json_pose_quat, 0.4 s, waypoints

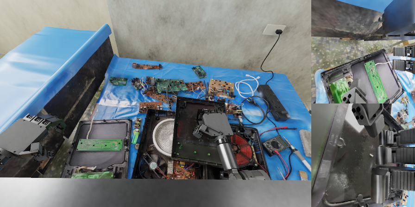R 427 -207 123, 23 30 -93, -89 45 -8, 0, tips -62 -85 119, -59 -90 114, -31 -92 92, -6 -90 64. L 296 415 215, -5 0 -100, 98 19 -5, 78, tips -58 69 138, -74 156 130, -52 182 130, -11 105 32. Base. Camera 59 0 762, 62 1 -78, 1 -100 -1
{"right": {"position": [0.427, -0.207, 0.123], "rotation": [0.180, -0.522, 0.831, 0.064], "gripper": 0.000, "thumb": [-0.062, -0.085, 0.119], "index": [-0.059, -0.090, 0.114], "middle": [-0.031, -0.092, 0.092], "ring": [-0.006, -0.090, 0.064]}, "left": {"position": [0.296, 0.415, 0.215], "rotation": [0.017, -0.638, -0.770, 0.017], "gripper": 0.078, "thumb": [-0.058, 0.069, 0.138], "index": [-0.074, 0.156, 0.130], "middle": [-0.052, 0.182, 0.130], "ring": [-0.011, 0.105, 0.032]}, "base": [0.000, 0.000, 0.000]}

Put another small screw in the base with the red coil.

{"right": {"position": [0.407, -0.220, 0.123], "thumb": [-0.062, -0.084, 0.119], "index": [-0.058, -0.090, 0.113], "middle": [-0.031, -0.091, 0.091]}, "left": {"rotation": [0.015, -0.640, -0.768, 0.018], "index": [-0.074, 0.155, 0.129], "middle": [-0.052, 0.181, 0.130]}}
